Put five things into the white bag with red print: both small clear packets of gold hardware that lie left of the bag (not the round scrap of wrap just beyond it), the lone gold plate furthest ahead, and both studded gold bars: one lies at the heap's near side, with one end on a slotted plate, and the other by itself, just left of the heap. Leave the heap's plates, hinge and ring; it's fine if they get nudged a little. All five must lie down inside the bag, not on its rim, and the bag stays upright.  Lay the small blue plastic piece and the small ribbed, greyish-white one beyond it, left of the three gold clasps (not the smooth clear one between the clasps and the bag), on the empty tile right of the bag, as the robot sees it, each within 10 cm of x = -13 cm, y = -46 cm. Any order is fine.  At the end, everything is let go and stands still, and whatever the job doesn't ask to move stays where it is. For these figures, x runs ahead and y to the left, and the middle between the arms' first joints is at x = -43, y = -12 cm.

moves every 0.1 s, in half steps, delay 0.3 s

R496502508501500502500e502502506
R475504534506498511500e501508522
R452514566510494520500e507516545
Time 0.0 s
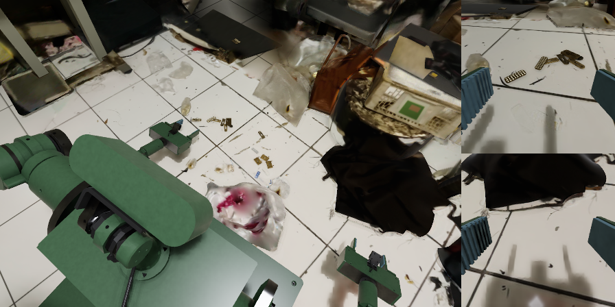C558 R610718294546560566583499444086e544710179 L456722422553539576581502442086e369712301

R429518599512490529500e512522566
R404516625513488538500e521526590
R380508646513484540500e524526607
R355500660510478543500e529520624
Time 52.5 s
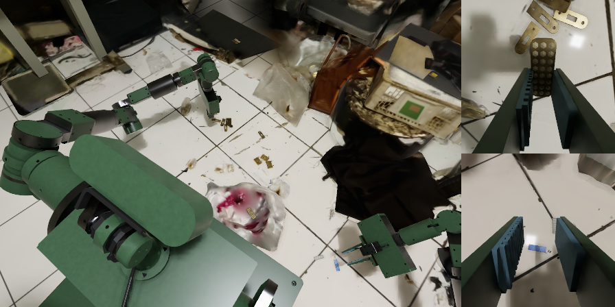C558 R589712286444582486475500597028e632670216 L477727441501600498536498407016e405674404

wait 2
L522500476498508501500e516500498
L578500401493526500500e550508487
L636496306489548498500e590516469
L658484229485568497500e622516452
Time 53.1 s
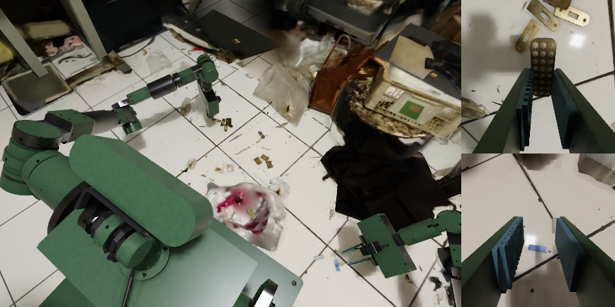C558 R589712286444582486475500597028e632670216 L477727440500600498535498406016e407674403

L643466185485578497500e638510437
L576474312493546498500e583504460
L548466318496546498500e580498457
L538454265496562498500e601494438
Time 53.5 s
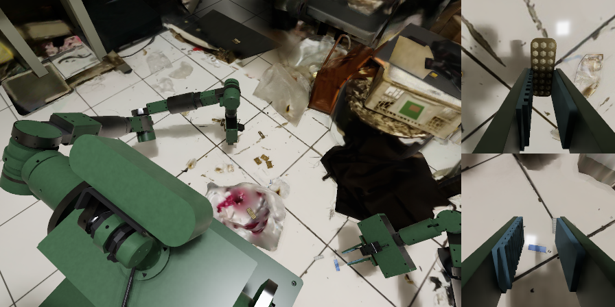C558 R589712286444582486475500597028e632670216 L503726395499599490496490401016e424676396

L524450271495562496500e599490435
L504470366499538498500e559492458
L500488450500514500500e524496482
L498498491
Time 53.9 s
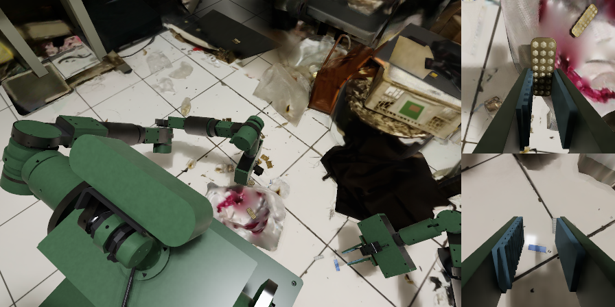C558 R589712286444582486475500597028e632670216 L514717349495599486457486411016e444676386

hold
hold
hold
L506546501e486526485
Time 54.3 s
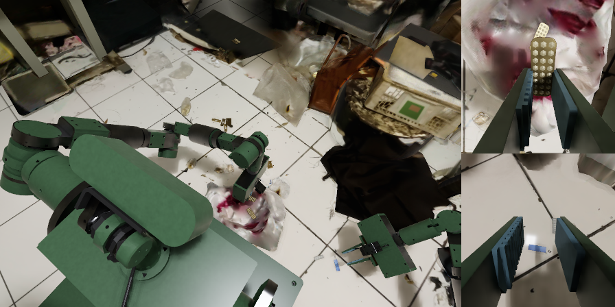C558 R589712286444582486475500597028e632670216 L514715338494599487447486416016e450675381

L507634502e459576456
L494656499e448586449
L489584496e469546473
L496518498
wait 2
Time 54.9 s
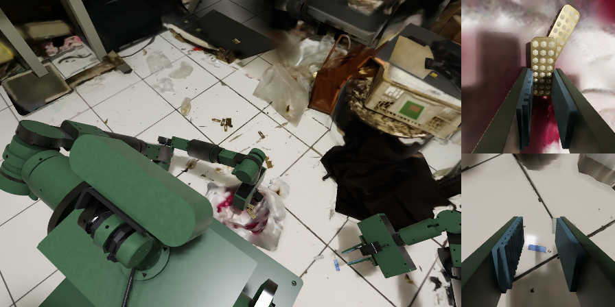C558 R589712286444582486475500597028e632670216 L514737339494599487448486416016e444687374

hold
L500500500500502500518
L500498500500502500518
L500488500500500500507e500522467
L500478500e503528455
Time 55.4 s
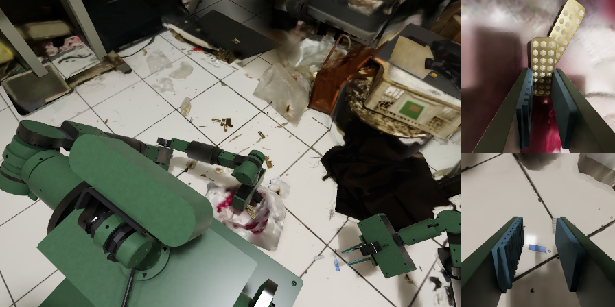C558 R589712286444582486475500597028e632670216 L514738339494599487448486416021e443688373

L501460502
L502440503
L509418528502486496533e520486497
L514402548504472492533e521480504
